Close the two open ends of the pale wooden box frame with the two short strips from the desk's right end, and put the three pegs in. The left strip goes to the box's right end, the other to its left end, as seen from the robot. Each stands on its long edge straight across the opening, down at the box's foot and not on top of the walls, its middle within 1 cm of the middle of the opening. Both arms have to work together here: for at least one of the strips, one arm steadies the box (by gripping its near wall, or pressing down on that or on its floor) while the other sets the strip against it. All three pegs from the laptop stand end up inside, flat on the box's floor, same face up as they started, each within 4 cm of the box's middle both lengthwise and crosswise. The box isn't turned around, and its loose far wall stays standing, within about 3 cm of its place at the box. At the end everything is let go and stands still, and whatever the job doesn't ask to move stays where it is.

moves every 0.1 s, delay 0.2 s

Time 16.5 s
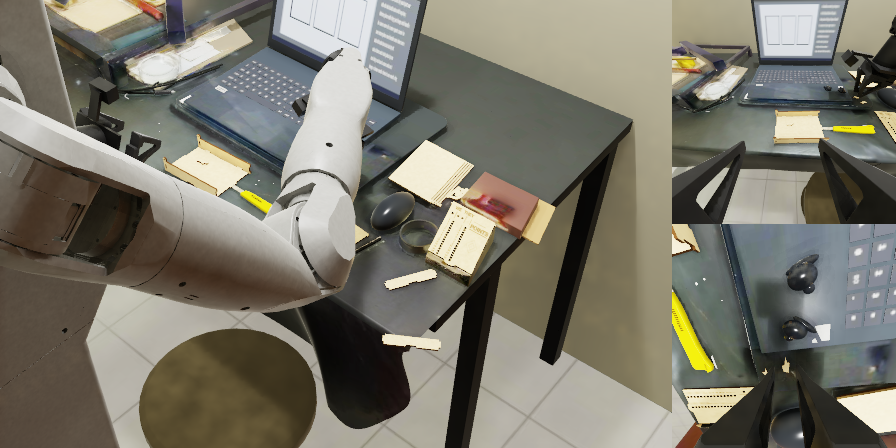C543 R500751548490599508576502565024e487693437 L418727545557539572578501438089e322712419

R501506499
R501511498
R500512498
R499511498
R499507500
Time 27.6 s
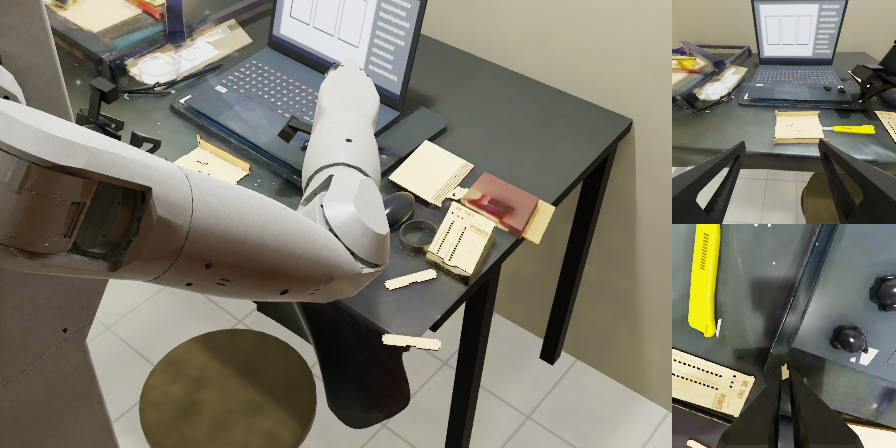C543 R499755543488599504537501593008e499687433 L418727545557539572578501438089e322712419

R498504497
R498504497
R498504497
R498504497
R498504497
R498504497
R497503498
R498503498
R498502498
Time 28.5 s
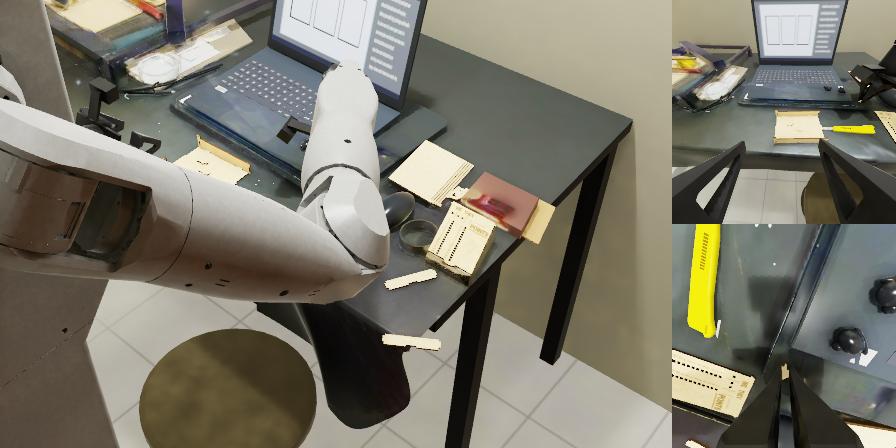C543 R499755543488599504536500593009e499687433 L418727545557539572578501438089e322712419

R498502498
R498502499
R499502499
R499502498
R499502498
R499502499
R499502499
R499502499
R500502498
R500491498
R500479498
R482471505
R470465517
R453472525
R440477531503498499500
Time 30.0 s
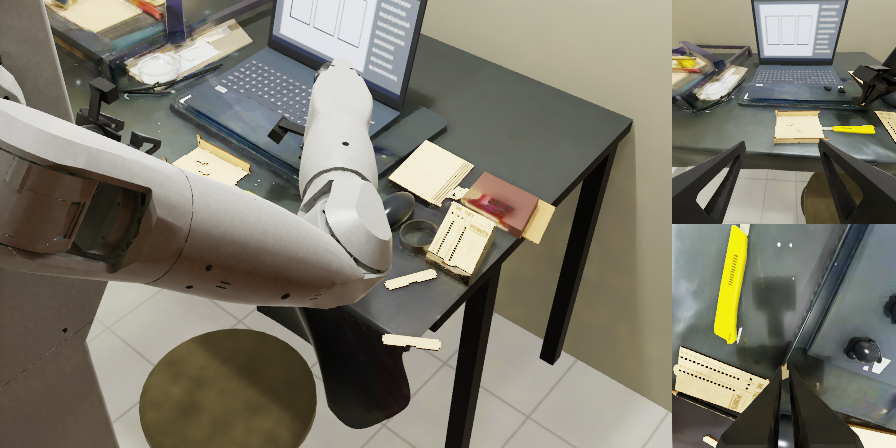C543 R494752540487599501537504593009e499688432 L418727545557539572578501438089e322712419

R434482532e478494531
R435482530e477492532
R442487529
R448488530
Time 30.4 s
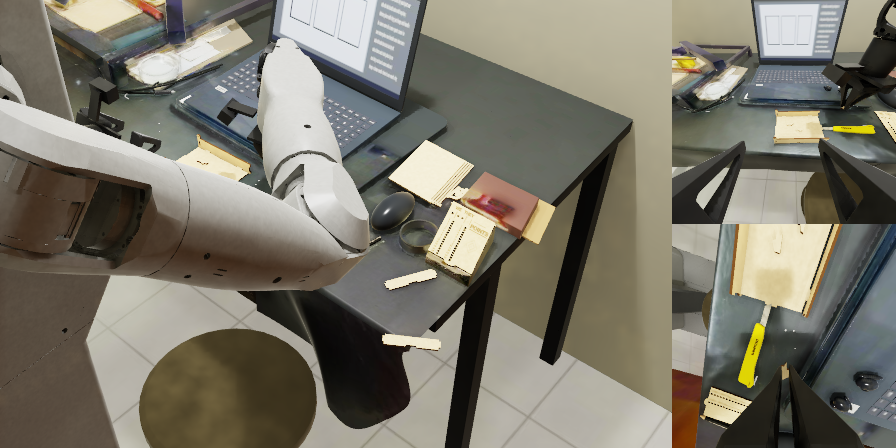C543 R470749547487599500536504593009e492688440 L418727545557539572578501438089e322712419

R464501524
R476511517
R492512511
R501513506
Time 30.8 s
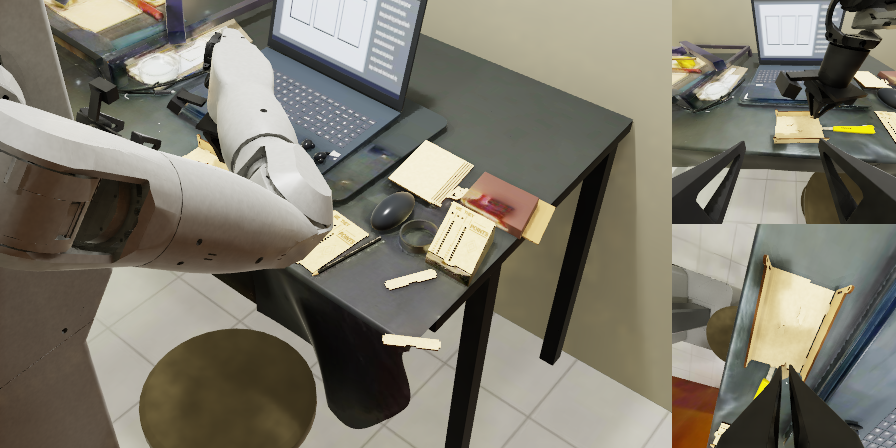C543 R449749555487599502535503594008e481688448 L418727545557539572578501438089e322712419

R505507505
R506501507
R504496508
R503493509
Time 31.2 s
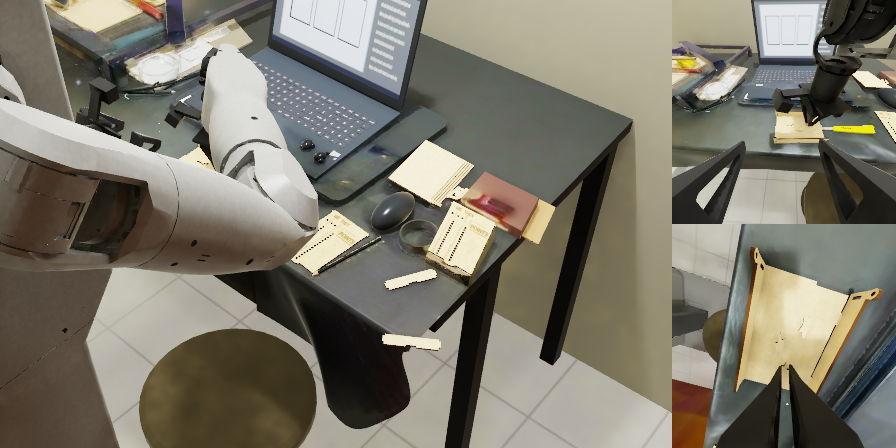C543 R449757555487599501536504593008e477690449 L418727545557539572578501438089e322712419

R504492508501500500510
R505492507501501499510
R506492507502501499508
R505491508
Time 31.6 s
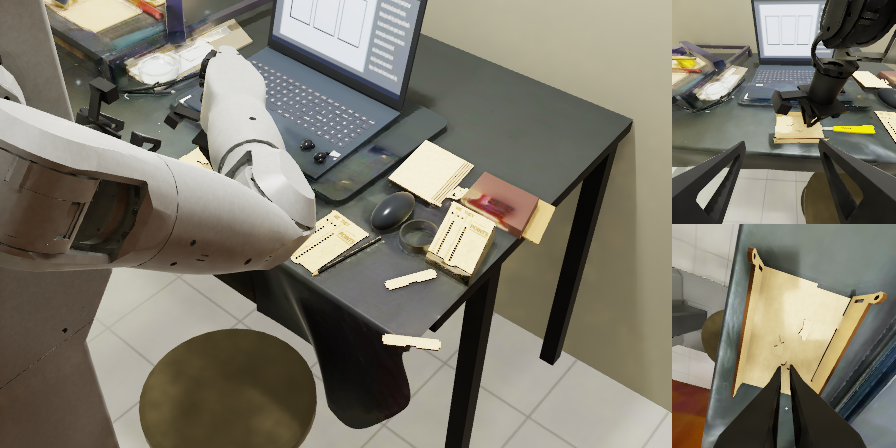C543 R448757555487599501536503593013e476690449 L418727545557539572578501438089e322712419

R505492507e505493504
R504493506e505494504
R504495503
R503496503
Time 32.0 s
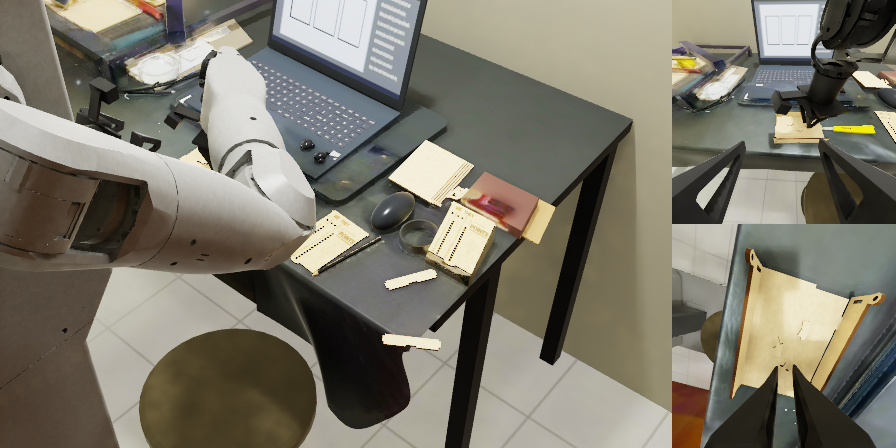C543 R448757556487599502536503593017e476690449 L418727545557539572578501438089e322712419

hold
hold
hold
hold
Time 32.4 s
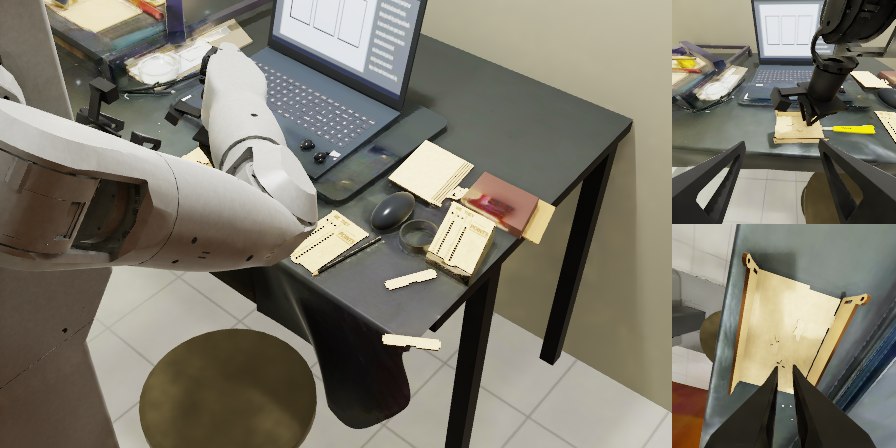C543 R448756557487599503536502593017e477689450 L418727545557539572578501438089e322712419

R500489500
R500479499
R511474489503506505500
R522476478506512510500
R536490464508517514500
R541507452507519515500
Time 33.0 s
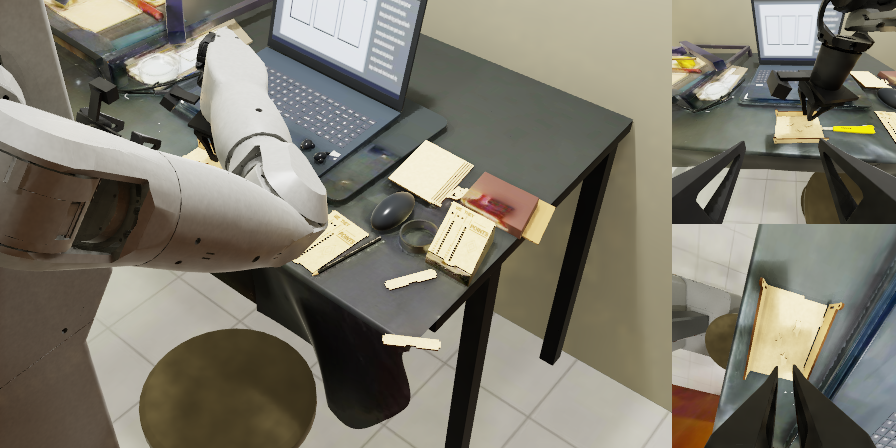C543 R448746556483598507539500592017e481689446 L418727545557539572578501438089e322712419

R534515448505518515523e509538423
R528514452505516515523e499536428
R521514463506513512514e492529442
R514516470505511510500e489524453
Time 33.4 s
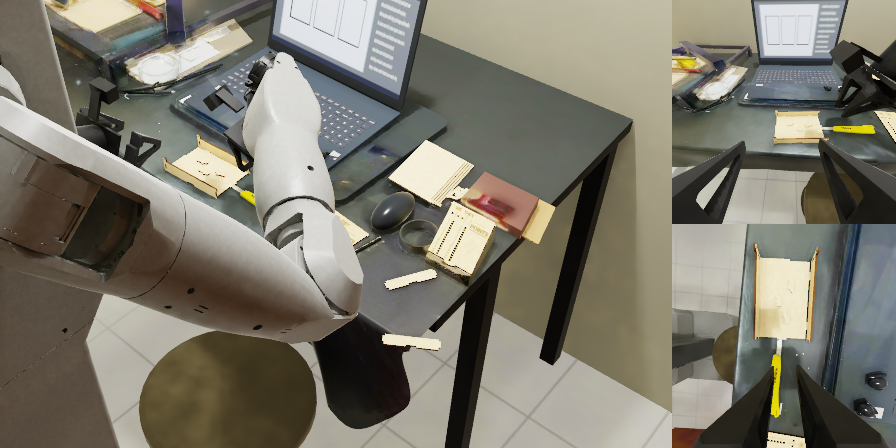C543 R463744543469592522559500580032e490699424 L418727545557539572578501438089e322712419

R509520479502507506500
R502519487500502504500
R497514494
R499508499
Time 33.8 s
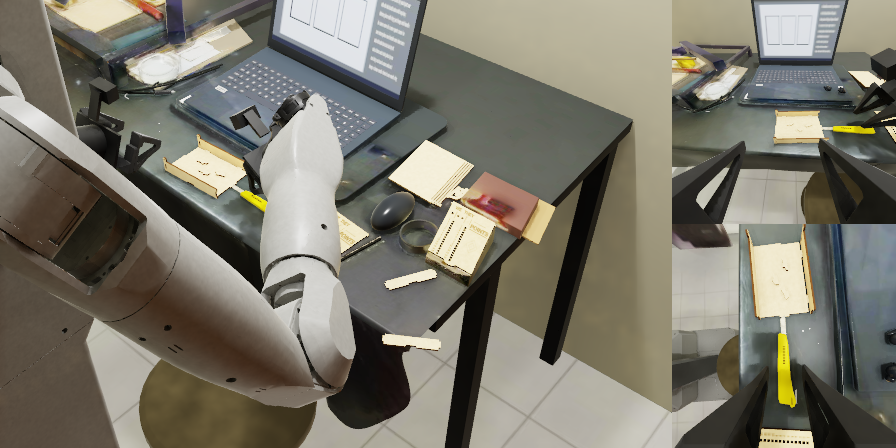C543 R468749534463587532569503572039e487707409 L418727545557539572578501438089e322712419

R500505501
R499504501e492504499
R499503500e493504499
R498501500
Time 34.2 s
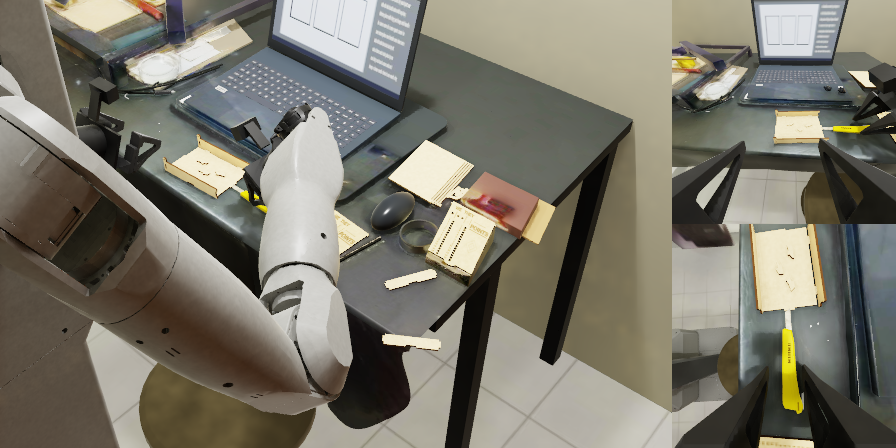C543 R469752533462587532569504572039e486708408 L418727545557539572578501438089e322712419

R497503498
R497503498
R498502499
R498502499
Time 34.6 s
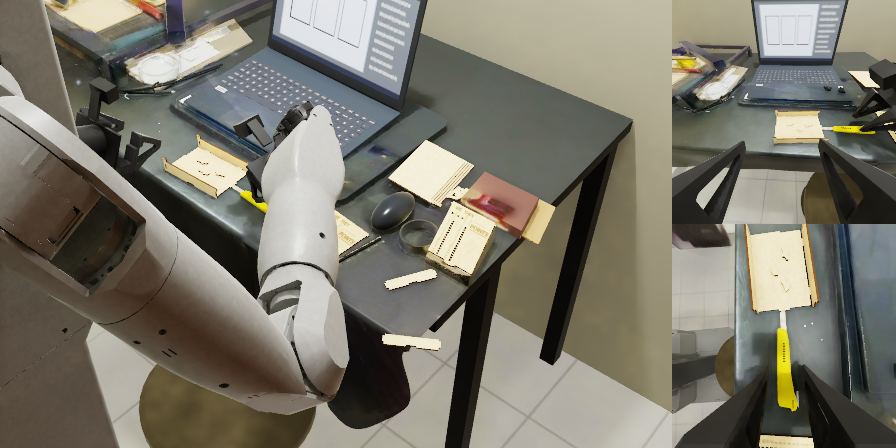C543 R470751534463587533570503572039e485708408 L418727545557539572578501438089e322712419

hold
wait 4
R498506502
R497512503
R497513502
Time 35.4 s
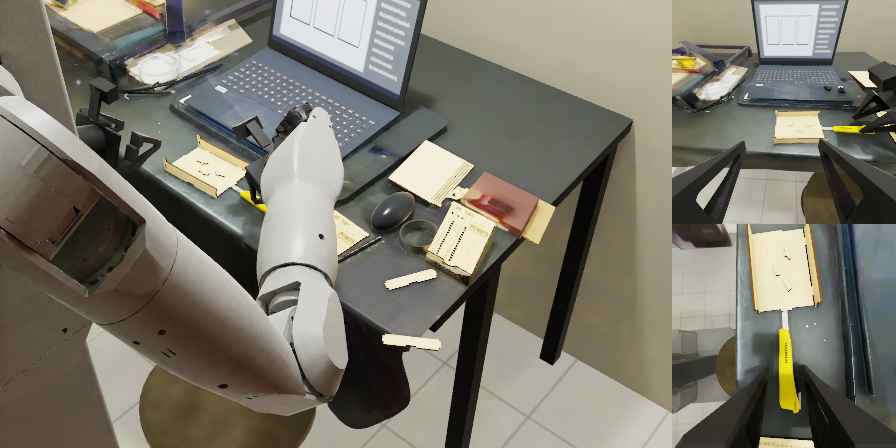C543 R469752534462587532569504572039e484708408 L418727545557539572578501438089e322712419

R497511501
R499508501
R500506501
R500504500
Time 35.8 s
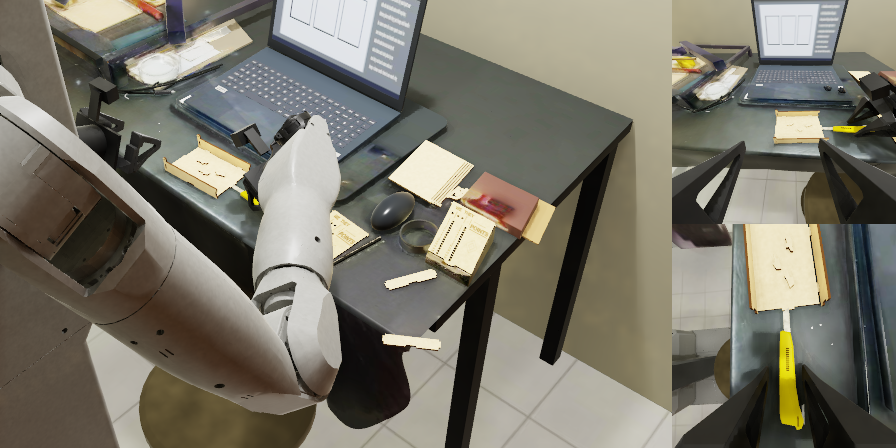C543 R468756534462587532569504572039e482709409 L418727545557539572578501438089e322712419

R501503500
R501502500501501499472e494503499
R501501500501501499472e494503499
R499501500500500500484
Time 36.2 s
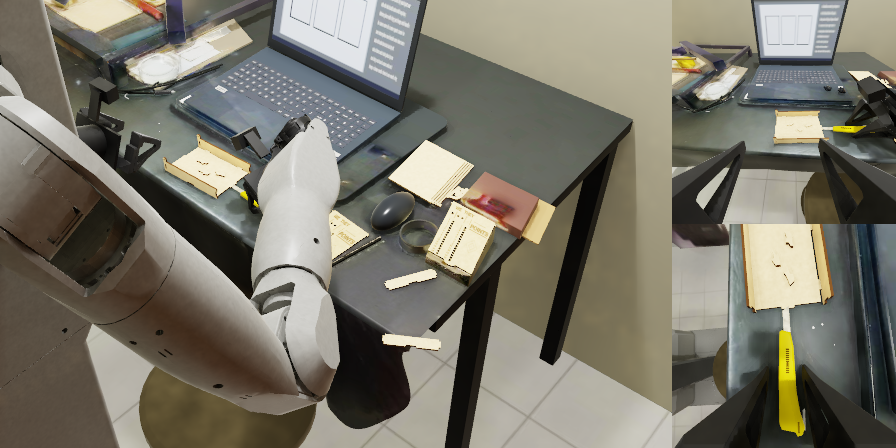C543 R468758534462587532569504572033e482709409 L418727545557539572578501438089e322712419

R500500500500500500495
R501500500500500500494
R500501500500500500494
R503499498500500500504
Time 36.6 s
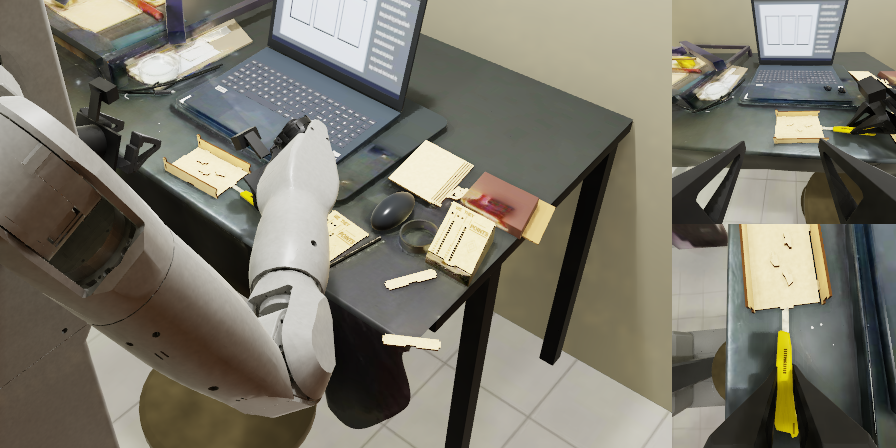C543 R468758535462586533570503572017e481710408 L418727545557539572578501438089e322712419

R505497496
R507498495
R506499495
R507499496
R506499497
R504499498
R503499499
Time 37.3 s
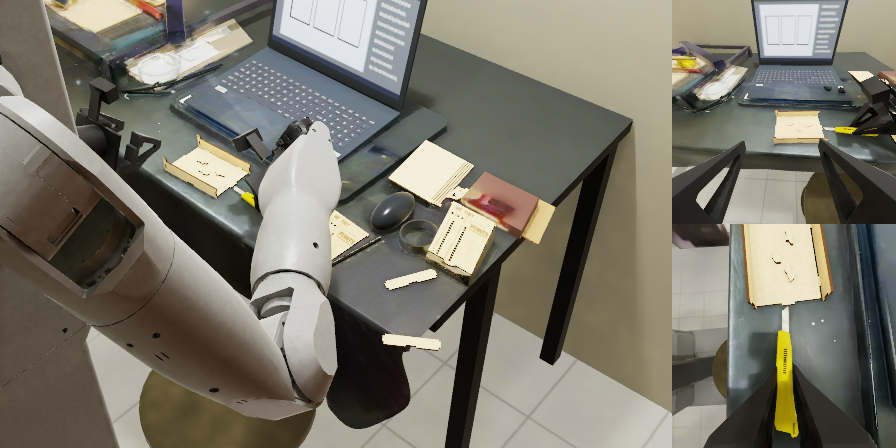C543 R468758533461586533569504572017e481710408 L418727545557539572578501438089e322712419

R503499499
R502499499
R502499499
hold
hold
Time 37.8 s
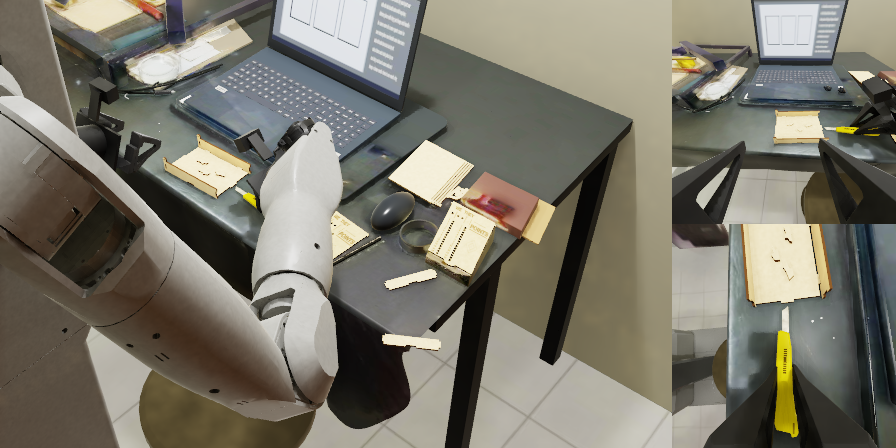C543 R469758533462586533570504572017e481710407 L418727545557539572578501438089e322712419

hold
hold
R500500500500500500520
R500500500500500500519
R500499500500500500514
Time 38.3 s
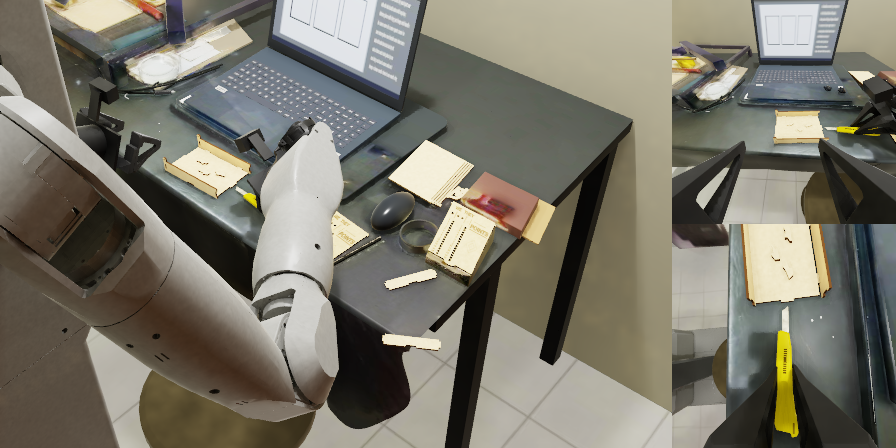C543 R469758533462586533570504572020e482710407 L418727545557539572578501438089e322712419

hold
hold
hold
hold
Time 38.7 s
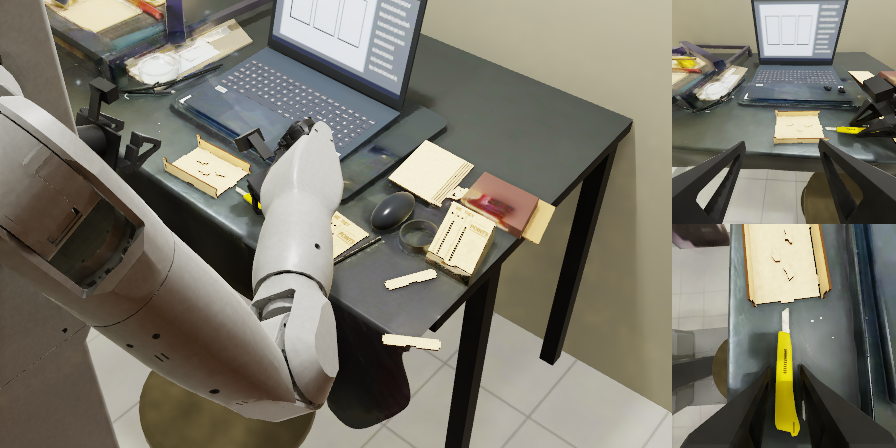C543 R469757533461586533569504572035e482710407 L418727545557539572578501438089e322712419

R500488500
R500476500
R508467495504505502500
R517464491509510504500
R525477483515513508500
R521499473517511511500
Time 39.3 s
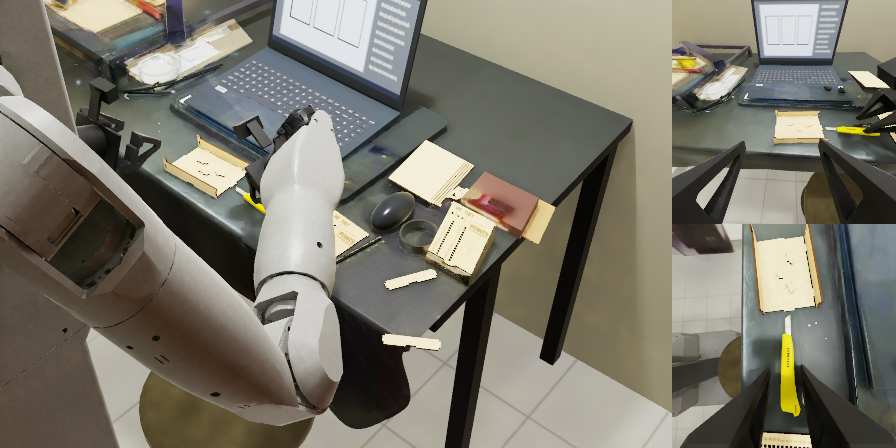C543 R471747533461584538572502569035e482710404 L418727545557539572578501438089e322712419

R516512469517511512500e461521448
R509511476511509509500e468516462
R514504478513512509500e467513465
R516501479511517506500
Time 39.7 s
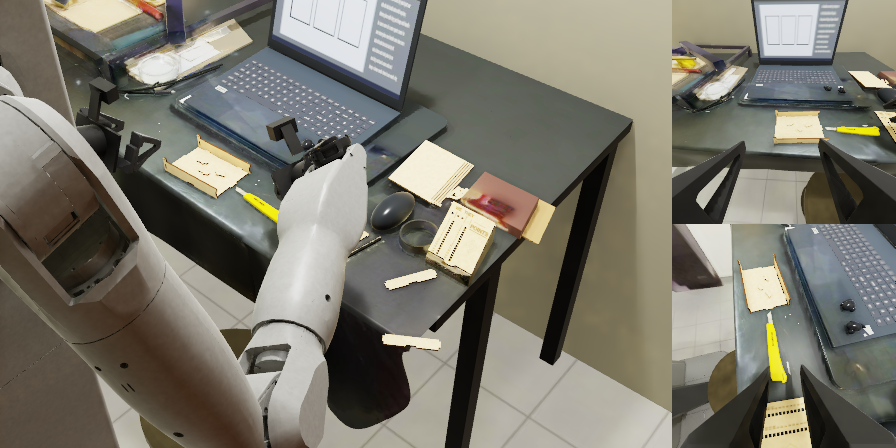C543 R481743526460570559582498558035e476715389 L418727545557539572578501438089e322712419

R509500486506513503500
R507501485504516502500
R513501482505522503500
R522498478506528503500
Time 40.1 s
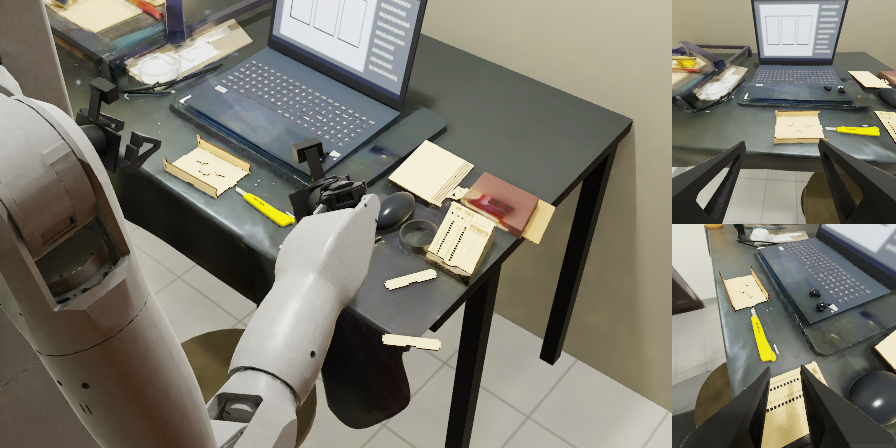C543 R489743519471559575592496540035e464719377 L418727545557539572578501438089e322712419

R516505475504527504500
R512504477505526504500
R514500479506527503500
R518499479506527503500
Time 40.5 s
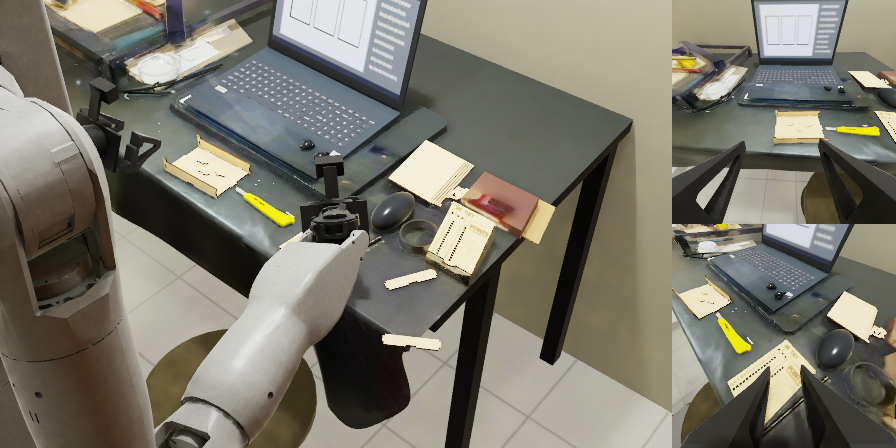C543 R501742510500553585600495503035e446721371 L418727545557539572578501438089e322712419

R518499479504529504500
R519499480502531505500
R520498479497537508500
R512499487497526507500e470496523 Le500500500
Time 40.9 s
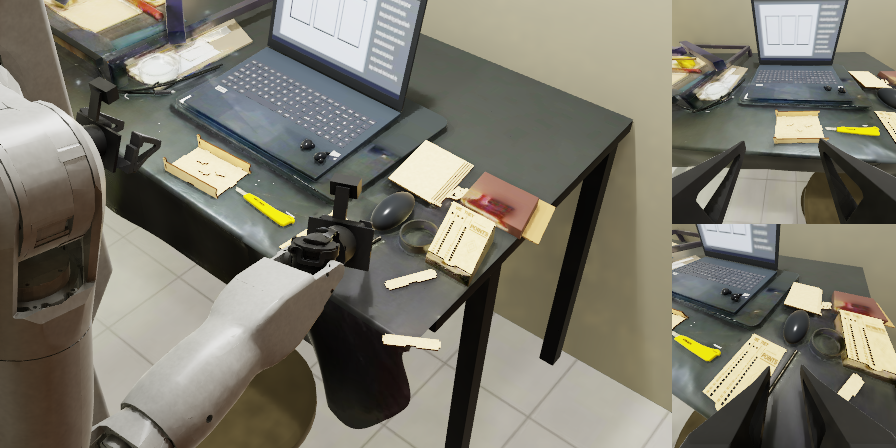C543 R510742501532549581593498464035e424721373 L418727545557539572578501438089e322712419

R512497489497525507500e475495528
R506497496498513504500e491498514 Le500500500
R503497501500505502500e503501503 Le500500500
R501497501499507503500
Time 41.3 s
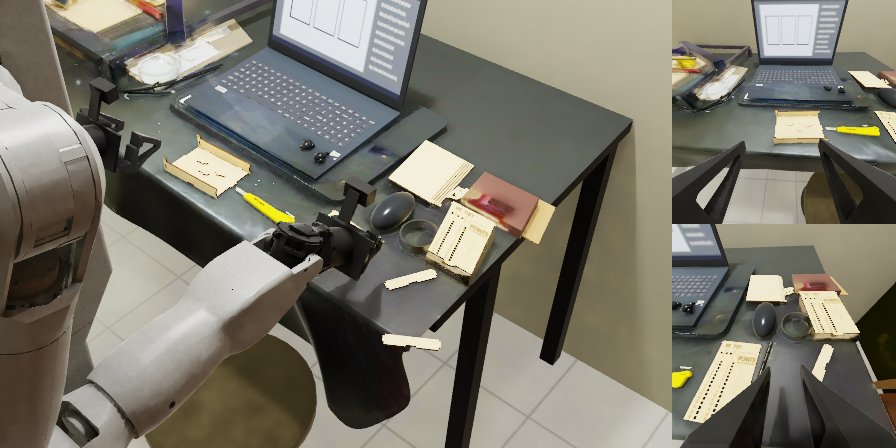C543 R516742494554555564576502435035e412720381 L418727545557539572578501438089e322712419

R506499494497508502500e502501502 Le500500500
R502498499500504501500e508502495 Le500500500
R495497507e515503488 Le500500500
R510500493498509502500
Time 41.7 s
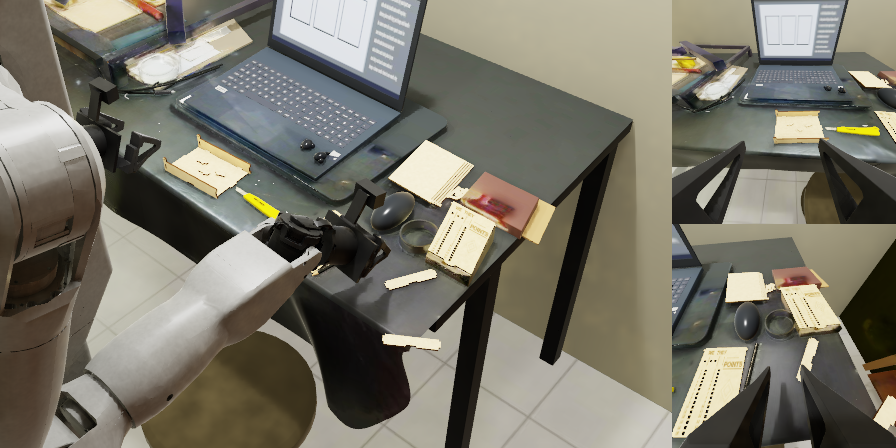C543 R517742493557559557569504428035e411720384 L418727545557539572578501438089e322712419

R510500492498509502500e497499510 Le500500500
R500498503501504502500e503501503 Le500500500
R497499505501505504500
R506501494498507502500e503501503 Le500500500
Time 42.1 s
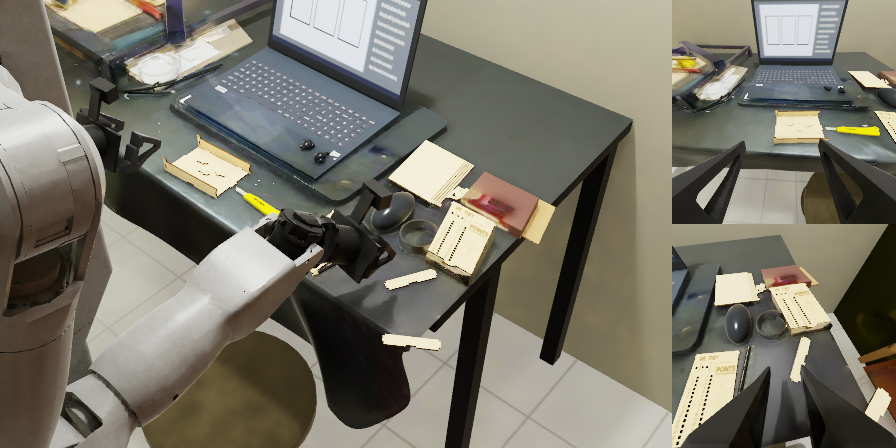C543 R519742492560560552563504423035e413720384 L418727545557539572578501438089e322712419

R505499497499504501500e509502497 Le500500500
R495499507e514503490 Le500500500
R508500495499508502500
R510500493498509502500e498499511 Le500500500
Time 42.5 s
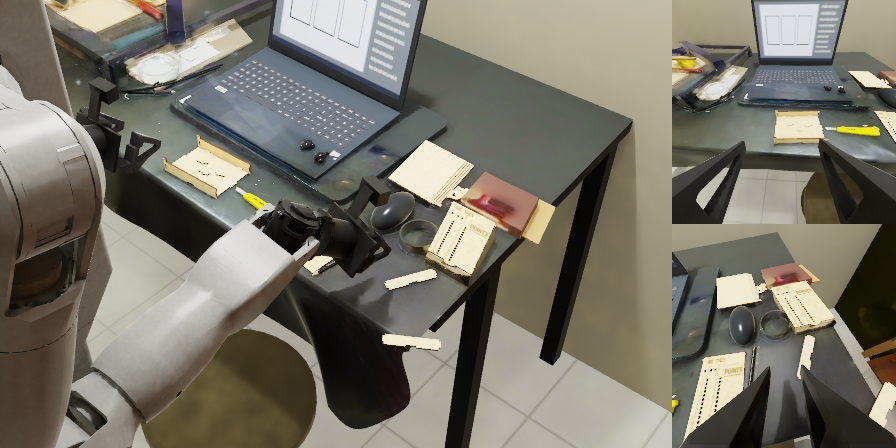C543 R519741492561562550559506420035e414720384 L418727545557539572578501438089e322712419

R502499502500504502500e503501504 Le500500500
R497500505501505504500
R509512490499513504500
R508511492499511503500e502500506 Le500500500
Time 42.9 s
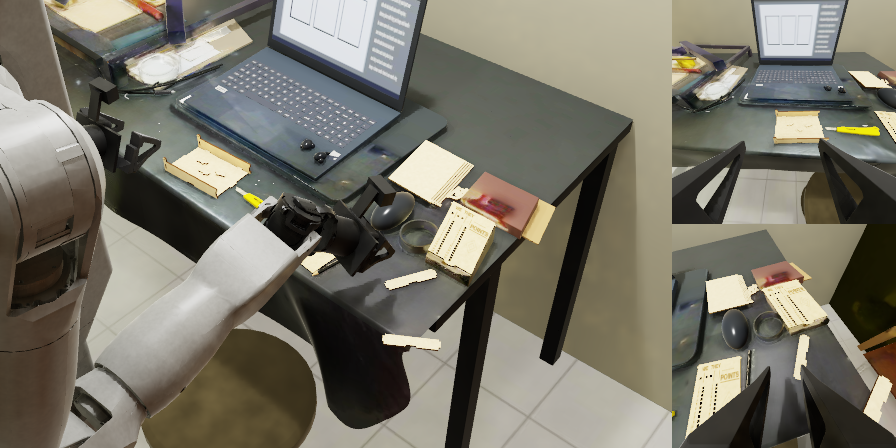C543 R521741491563564544552506415035e415721386 L418727545557539572578501438089e322712419

R501516501501509503500e508501502
R504516501501505501500
R510518492499505500500
R500514500e513503489
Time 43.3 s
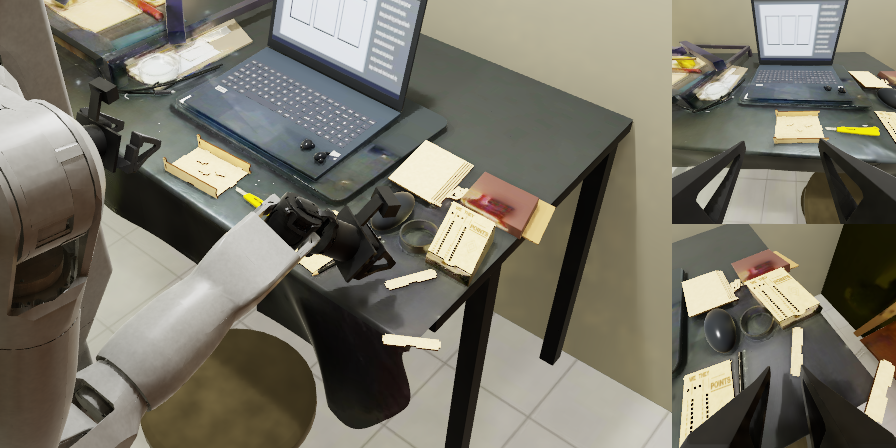C543 R523747488566567534539508408035e416721388 L418727545557539572578501438089e322712419

R498510503e516503486
R502506499
R505504496
R500502501
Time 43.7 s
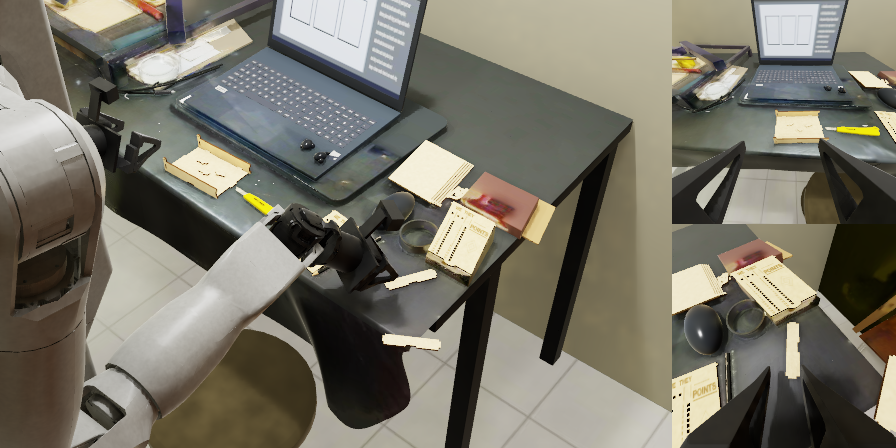C543 R523752488566568533537509408035e419721386 L418727545557539572578501438089e322712419

R499502502e505501497
Re505501497
hold
hold
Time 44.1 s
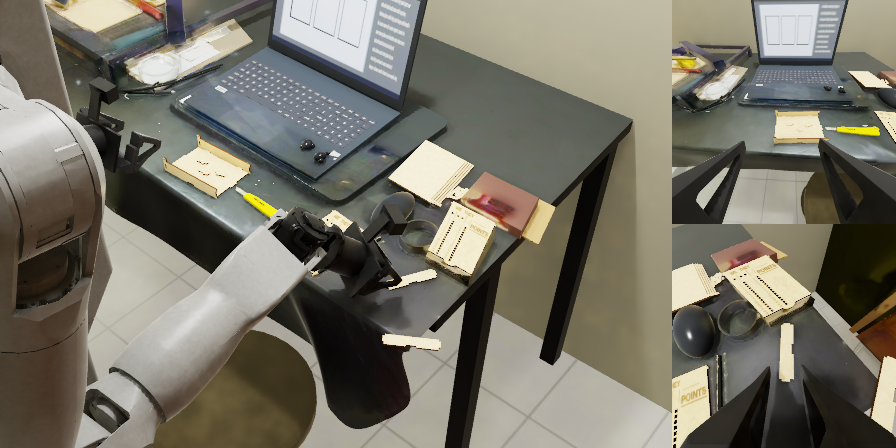C543 R524752487566568532537508407035e420721385 L418727545557539572578501438089e322712419

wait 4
R500505500
R502511498500501500500
R501512498
R500509499
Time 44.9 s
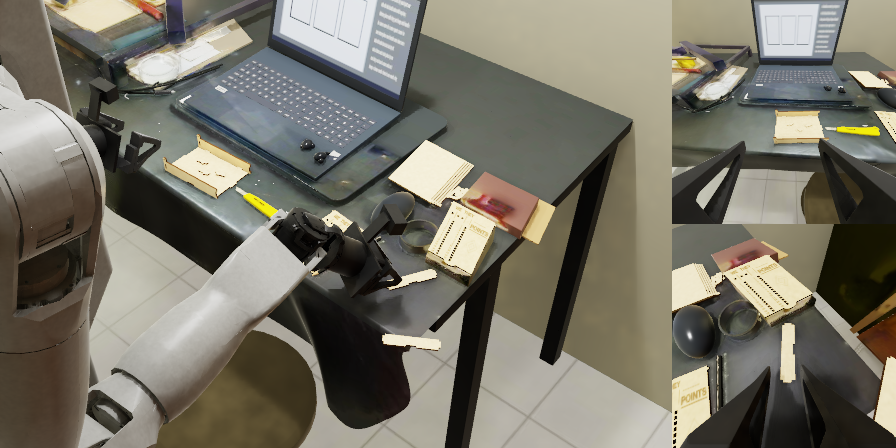C543 R524753487567567532536508407035e421722385 L418727545557539572578501438089e322712419

R500506500e507501493
R501506499e508501493
R502506498
R501504499
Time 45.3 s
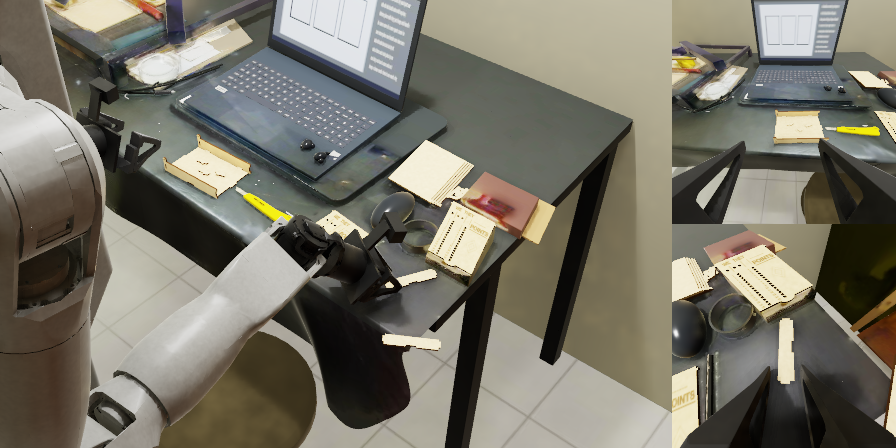C543 R524757487567568532536508407035e422722384 L418727545557539572578501438089e322712419

R500504500
R500505499
R499505499500500500478
R499504499499500500478
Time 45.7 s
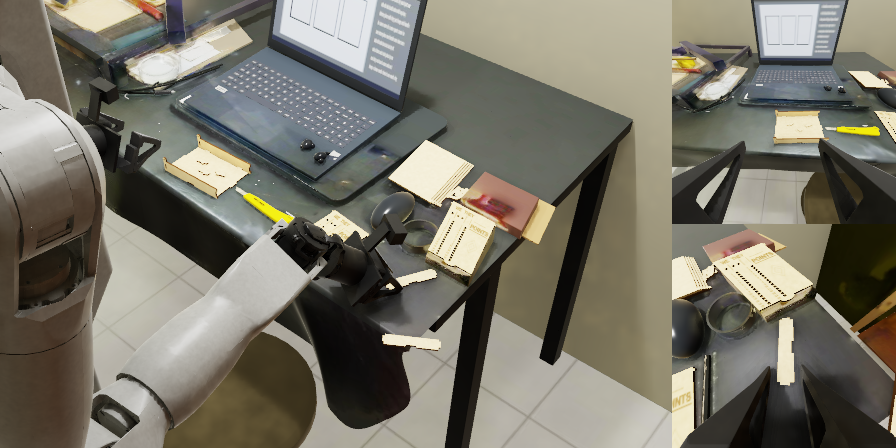C543 R525757487567567531536508407035e423722383 L418727545557539572578501438089e322712419

R499504499499499501488
R499503498499500501495
R499504498499500500495
R499503499500500500495
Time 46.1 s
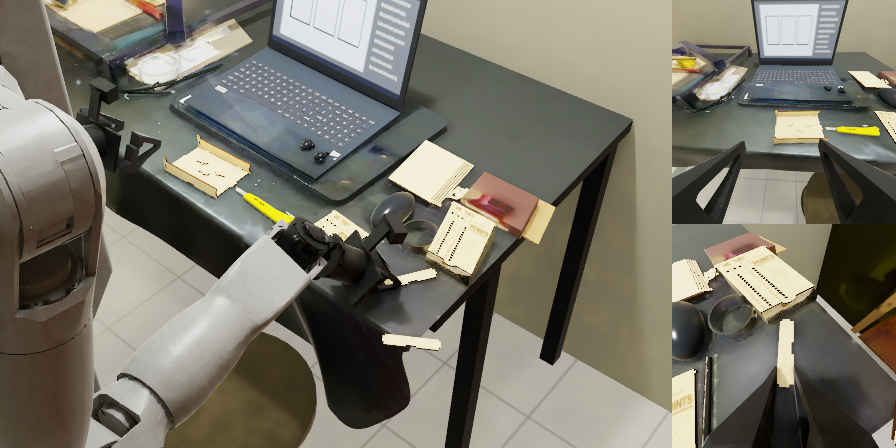C543 R525757488568566532536509407019e423722383 L418727545557539572578501438089e322712419

R500502499500500500505
hold
hold
hold
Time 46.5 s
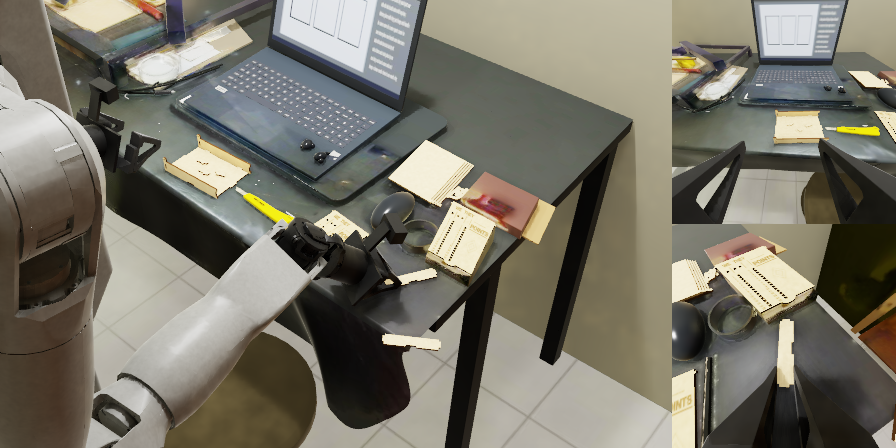C543 R525757488568566532535509407019e423722383 L418727545557539572578501438089e323712419

R499488501 L510500497496501499460
R498476501501499501500 L521501495493502497460
R487460510508495502500 L541499492485503496460
R478447519516492501500 L554498489478505496476
R466461525521490502500 L564496489473506497492e556519533
